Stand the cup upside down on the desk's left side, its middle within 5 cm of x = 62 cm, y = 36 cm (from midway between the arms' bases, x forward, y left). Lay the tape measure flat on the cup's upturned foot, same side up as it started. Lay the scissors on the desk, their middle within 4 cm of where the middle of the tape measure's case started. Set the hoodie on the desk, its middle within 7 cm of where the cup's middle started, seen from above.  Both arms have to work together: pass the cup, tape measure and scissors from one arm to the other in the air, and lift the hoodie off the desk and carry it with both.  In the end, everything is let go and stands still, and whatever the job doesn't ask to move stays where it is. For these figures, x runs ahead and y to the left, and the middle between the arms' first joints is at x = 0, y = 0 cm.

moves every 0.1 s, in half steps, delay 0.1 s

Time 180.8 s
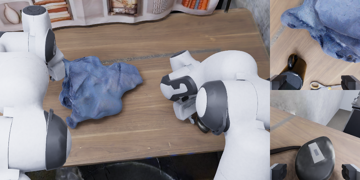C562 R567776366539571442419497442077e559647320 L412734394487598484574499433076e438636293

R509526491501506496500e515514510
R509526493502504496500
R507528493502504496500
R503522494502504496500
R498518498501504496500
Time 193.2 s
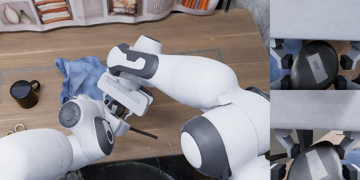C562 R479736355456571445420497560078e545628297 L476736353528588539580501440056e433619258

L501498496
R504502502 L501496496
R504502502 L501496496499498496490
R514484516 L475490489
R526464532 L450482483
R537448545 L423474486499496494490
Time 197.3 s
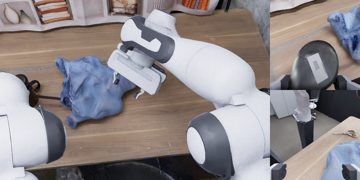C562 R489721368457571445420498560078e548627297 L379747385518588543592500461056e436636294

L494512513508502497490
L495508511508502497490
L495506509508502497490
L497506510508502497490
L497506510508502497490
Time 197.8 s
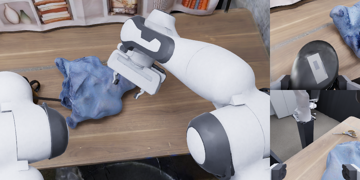C562 R488721368457571445420498560078e548627297 L379751386518589543592500461056e436639297

L497500510508502497490e482498500
L497494510508502497490e482496498
L497494508508502497490
L498494504506502499490
L498494502506502499490
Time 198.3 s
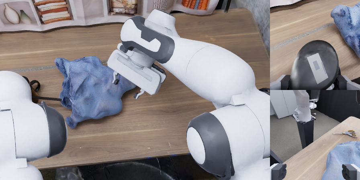C562 R488721368457571445420498560078e548627297 L378752387519588544592499461056e435640298

L498492502506502499490
L498492502506502499490
L498492502506502499490
L498492502506502499490
L498492502506502499490
L500492500506502499490
L500494500
L502494500
L505494507
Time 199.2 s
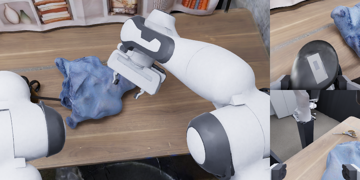C562 R488721368457571445420498560078e548627297 L378752387520587545592500461056e435640298

L508492513
L510492517
L511492522
L509494523
L507494525
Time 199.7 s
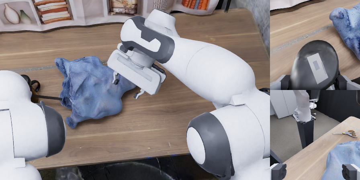C562 R488721368457571445420498560078e548627297 L380752389520587545591500459056e435640298

L503496521
L502496516
L500498512
L499498510
L499496510
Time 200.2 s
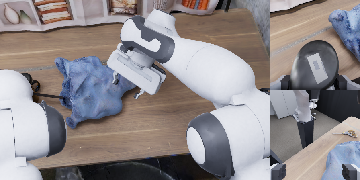C562 R488721368457571445420497560078e548627297 L381752391521587545591500458056e435640299

L499496510
L499496510
L499496510
L499496508
L499496508
L499498504
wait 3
L495496493
L492492485
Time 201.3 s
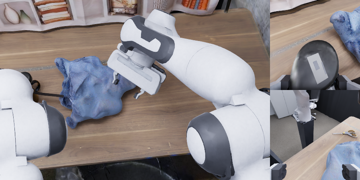C562 R488721368457571445420497560078e548627297 L380752391520587546592500460056e435641299

L490492481
L491494477
L491494473
L494496469
L494496465
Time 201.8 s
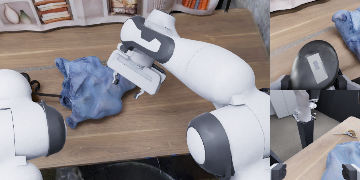C562 R488721368457571445420497560078e548627297 L379752390520587546592500461056e435641299

L496496465
L498492469
L502492472
L503492474
L503492476
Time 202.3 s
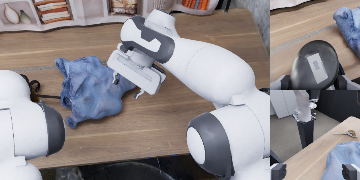C562 R488721368457571445420497560078e548627297 L377753389519587546593499462056e434640299

L503492476
L503492476
L503492476
L503492476
L505492480
L506494487
L505494495
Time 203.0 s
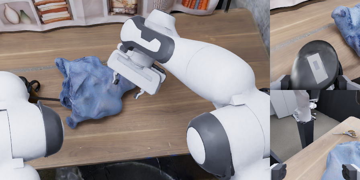C562 R488721368457571445420497560078e548627297 L377752386520587546592499461056e434639298

L504494501
L504496502
L504496502
L504496502
L504496502
L503496504
L503496504
L503496504
L503496504
L504498502
L504498502
hold
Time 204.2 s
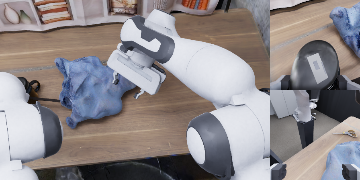C562 R488721368457571445420497560078e548627297 L378752385520586546592499460056e434638297

hold
hold
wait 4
L498506500
L498510500
L498510502500500502522
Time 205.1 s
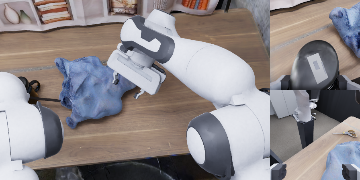C562 R488721368457571445420497560078e548627297 L378752386520586546592499460056e434638297

L498510502500500502522
L498508502500500502522
L498508502
L500508502
L500508502
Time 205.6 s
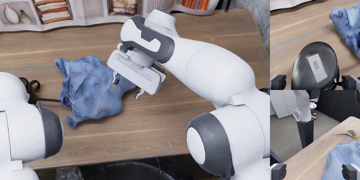C562 R488721368457571445420497560078e548627297 L378752385520586546592500461077e434638296

L500508502
L498508502
L494488483496496501500
L491468463494492499500
L493466447486480496500
L500470437479468491500
L508484437475460491500
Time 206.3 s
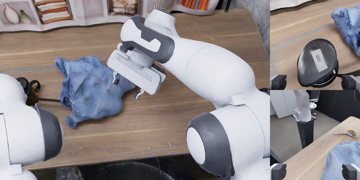C562 R488721368457571445420497560078e548627297 L376749382517588545594499465077e435636294

L514498437473456490500
L516510438471454490472
L514516439469452490472e507482475
L512518441469452490486e507486479
L511518443471452490508
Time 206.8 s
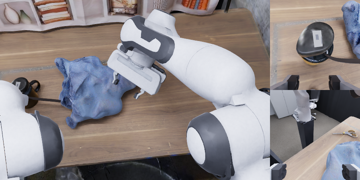C562 R488721368457571445420497560078e548627297 L377749371512593535599490492044e437632288

L511518445471452492500
L511520445471450492500
L511524447471450492500
L511526447471452492500
L509530449469452492500
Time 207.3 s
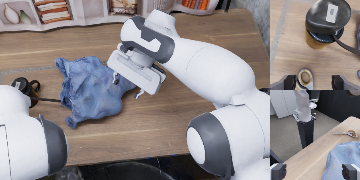C562 R488721368457571445420497560078e548627297 L379752362509597523596486523049e440631286

L509532449467452492500
L508536451465452493500
L506538450465452493500
L506540452463452493500e529528528
L506540452462452495500e526530532
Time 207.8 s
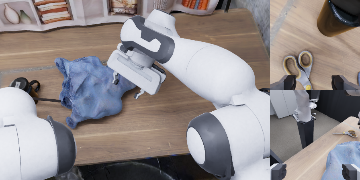C562 R489721368457571445420497560078e548627297 L382757353511599511584485552049e443632287

L500530466470466496500
L500530470472468496500
L502528472474470497500
L500530472474470497500
L497524477478478499500
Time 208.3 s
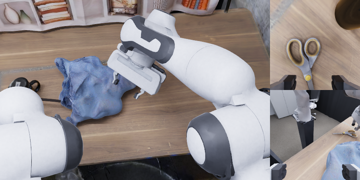C562 R489721368457571445420497560078e548627297 L384762347514599501570490570049e446635290

L496522481480480499500
L498522484480480497500
L498524486480480497500
L498526488480480497500
L498528488480480497500
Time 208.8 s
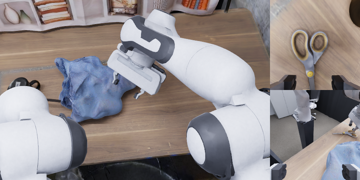C562 R489721368457571445420497560078e548627297 L385765344515599496562494578049e447637292

L497524492482482498500
L494520497484488498500
L494516501488492498500
L493514505490494499500
L493512505490494499500
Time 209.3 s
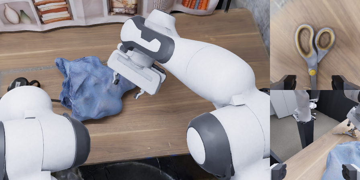C562 R489721368457571445420497560078e548627297 L385766342516598493557497582049e449638293

L493512505490494499500
L493512505490494499500
L493512505490494499500
L494512503490494499500
L494512503490496497500
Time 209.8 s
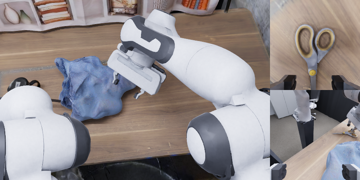C562 R489721368457571445420497560078e548627297 L385766342516598493557497582049e449638293

L494512503490496497500
L494512503490496499500
L493512505490496499500
L494512503490496499500
L494512503490496499500
L494512503490496499500
L494512503490496499500
L494512503490496499500
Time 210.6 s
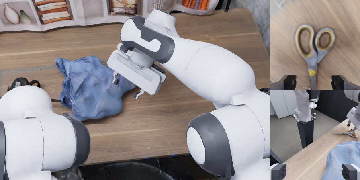C562 R489721368457571445420497560078e548627297 L385767342516598492556497583049e449639293

L494512503492496499500
L494508503494498499500
L496504501
hold
hold
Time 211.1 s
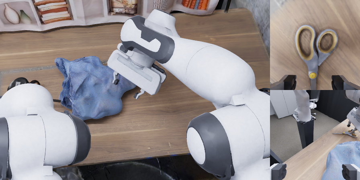C562 R489721368457571445420497560078e548627297 L384768343517598490555499584049e448641296

hold
hold
hold
hold
hold
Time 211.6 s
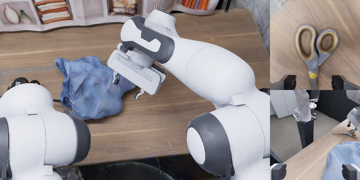C562 R489721368457571445420497560078e548627297 L384768343517598489555500584049e448641296

L506506497
L511512493
L513522492
L513530490
L511538489
L507544489
L501538490
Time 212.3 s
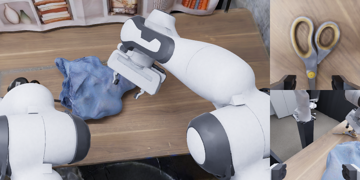C562 R489721368457571445420497560078e548627297 L387772342520597487555500584049e448642297

L497536494503500506500
L495532495505502507500
L494530497507502507500
L494528499507504505500
L494526499507504505500
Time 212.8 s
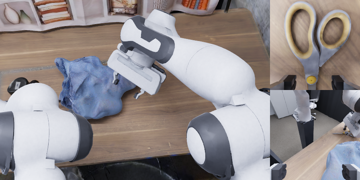C562 R489721368457571445420497560078e548627297 L389777340519597486553502585049e449645300

L492524501507504505500
L490520503507504505500
L487518504507504505500
L487516504507504505500
L487516504507504505500
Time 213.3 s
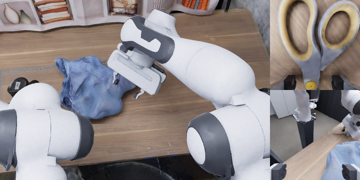C562 R489721368457571445420497560078e548627297 L389780340520597486553502585049e449646301

L489512505507504505495
L489510505507504505495
L489508505509504505495
L489506505509504505495
L489506505507504505495
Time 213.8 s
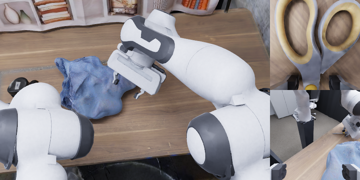C562 R489721368457571445420497560078e548627297 L389781340520597486553502585037e449647302

L490506503507504505495
L490506503507504505495
L490506503507504505495
L490506503507504505495
L490506503507504505495
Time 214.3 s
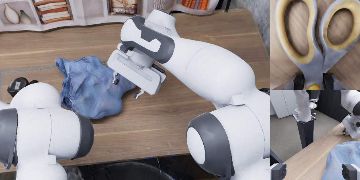C562 R489721368457571445420497560078e548627297 L389781340520597486553501585026e449647302

L492506501505504505495
L492504501505502505495
L492504501503502506495
L492504501503502506509
L492504501503502506500e498500500
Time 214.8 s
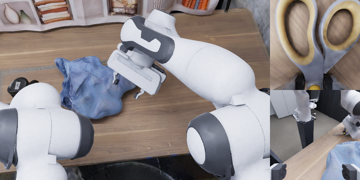C562 R489721368457571445420497560078e548627297 L389781340520597487555500584024e449647302

L492504501503502506500
L492504501503502506500
L492504501503500506500
L492504501503500504500
L492504501503500504500
L492504501503500504500
L492482501503500504490
L494460501503500504490
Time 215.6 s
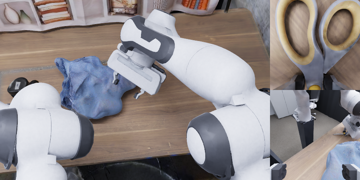C562 R489721368457571445420497560078e548627297 L389781340519597488555500584025e449647302

L504432502503494504490
L518406500502486502490
L531400498500480500490
L555402493501476496490
L572408487499472494490e491412394
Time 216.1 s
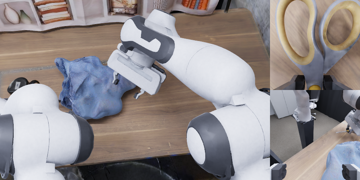C562 R489721368457571445420497560078e548627297 L388771344516598490550501586024e450642296

L577420484499472494490e487418396
L589428483497472492490
L595434484499470492490
L591444483499472494490
L595452484497472494490
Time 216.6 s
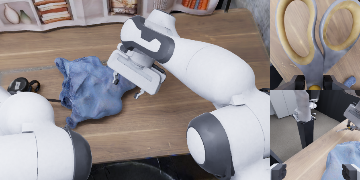C562 R489721368457571445420497560078e548627297 L399758346517598494536499593024e451631282

L597458486497470494490
L591466485497472496490e478460423
R504502497498508502461 L593470486497472496490e483466427
R509504491498516502461 L595474486497470496490
R513506490498520500478 L588480487499472496490
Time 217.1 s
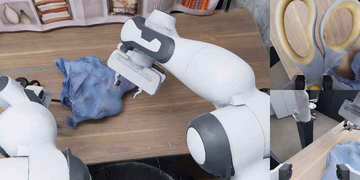C562 R488721367455571445421497561051e548627296 L416749348520598497520499598024e453626269

R518506484498522500500 L590482487498472498490
R518506482498524498509 L592486490498470498490
R516506482496524498500 L586488491498470498490
R514506482496526498500 L586488491498468500490
R514506482496528498500 L584488493498468500490
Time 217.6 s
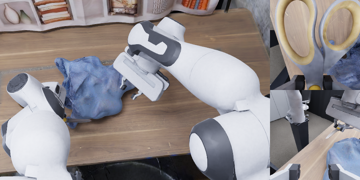C562 R491722365447569451429496571039e549625292 L433745350523597501505498600024e457624261

R512506481497526496500 L580488492496470501490
R512508481497526496500 L582488492496470501490
R508508481495526495500 L585486497498468502490
R506508483494526497500 L581486498498470500490
R504510484494526497500 L585486501498470500490
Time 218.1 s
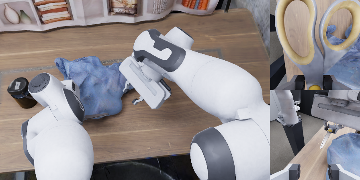C562 R492725362440568458441497580039e549622287 L450742351523597504489498599024e464626254

R502510486496526498500 L585488501496470499490
R500510488496524498500 L583490500496470499490
R499504490496518498500 L561494496496478501490
R495502493496516498500 L551496494496480501490
R493500495496516498500 L543498493496482499490
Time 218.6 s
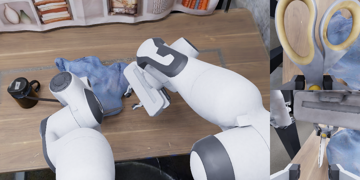C562 R493728360435568466452498588039e548621283 L464740353522597508475498597024e470629250

R490500497496514498500 L541498495496482499490
R488498496496512498500 L537498493496484499490
R486498496496510498500 L533498492496486499490
R486496498496508498500 L529498492496488499490
R486496498496508498500 L527500491496488498490
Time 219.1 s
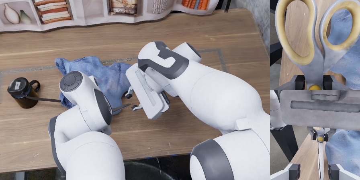C562 R493729359432568471458498591039e548621282 L470739354521597509468498595024e472630248

R486496498496506498500 L525500491496488498490
R484498498496506498500 L525500491496488498490
R484496498496506498500 L521500491496490499490
R484496498496504498500 L517500490496492499490
R486494498 L511500489498494500490
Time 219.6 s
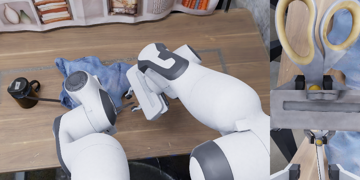C562 R492730359432568472461498592039e547620281 L474739354521597510465498594024e474631247

R486494500 L507500489496494499490
R486492500 L507502489496494499490
R486492500 L505502489496494499490
R486492500 L507500489496494499490
R486494500 L507500489496494499490
R486494500 L508500487496494499490
R488494500 L506502487496496499490
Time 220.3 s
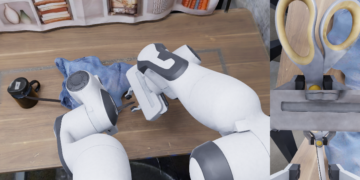C562 R492729359432568472462499592039e547620281 L474739355521597510464498593024e474631247

R492494501 L506502487
R492494503 L506502487496496498490
R492494503 L506502487496496498490
R492496503 L506502487496496498490
R492496503 L506502487496496498490
R492496503 L506502487
R492496503 L506502487
R492496503 L502502488
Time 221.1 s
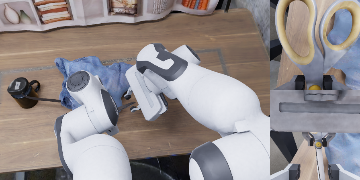C562 R492729359432568472462499592039e547620281 L475739354521597510463499593024e474631247

R494496503 L497500492
R496496503 L495500495
R498496504 L492498497
R499496506 L492498497
R499498504 L492498497
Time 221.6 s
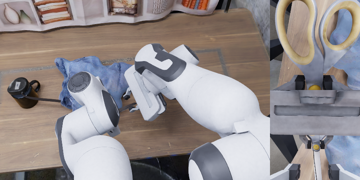C562 R491729359432568472462500593039e547620281 L476739353522597509463500593024e474631246

L494498497
L494498497
L496498498
L496500499
L496500499
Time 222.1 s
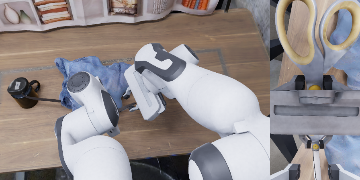C562 R490729359432568472462500593039e547620281 L475739353522597509462500593024e474631246

R496506501 L496500499
R492514503498498502500 L496500499
R484522500 L496500499
R478530499498496502500 L496500499
R472536496498494502500
R470536496498494504500
R474532497499494504500
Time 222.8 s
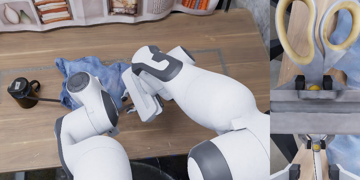C562 R488731358433568471461501592039e546621283 L475739353521597509462500593024e474632246

R476528499499494504500
R478524499
R480522499
R482520500
R482520500
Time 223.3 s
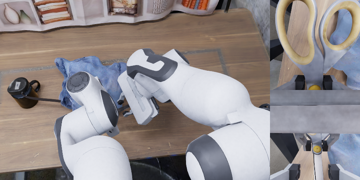C562 R485735356433568469460503592039e546622286 L475739353521597509462500593024e474632246

R482522500
R482522500
R486518500
R490514501
R492510501
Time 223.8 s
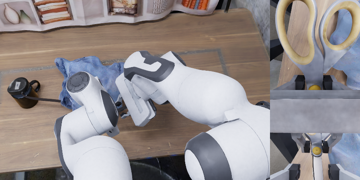C562 R483737356433567468460503592039e546623287 L475739353521597509462500593024e474632246

R494508503
R494508503504498502461
R494508503504498502461
R494508501504496502478
R494508499501496504487
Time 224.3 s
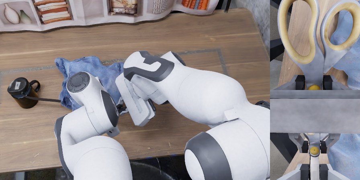C562 R483737356433568469460503592014e546623287 L475739353522597508462500593024e475632246

R494508499501496504487
R494508499501496504487
R494508499
R494508499
R494508499
R496508499
R500508500 L504498502
R502506500 L506496503
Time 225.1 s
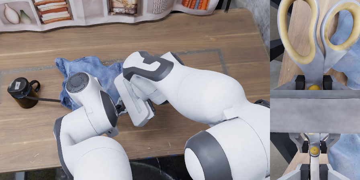C562 R482737356433567469459502591014e546623288 L474739352521597508462500592024e475632246

R502504500 L507496505
R504504501 L507496505
R504504501 L507496505
R504504501 L507496505502500500526
R504504501 L507496505502500500526
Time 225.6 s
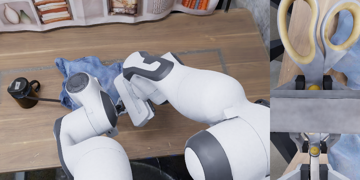C562 R481738356432567468459501591014e546623289 L474739352521597508462500592027e475632246

R504504501 L508496503502500500519
R504498502
R502494502
R502492502
R500492502
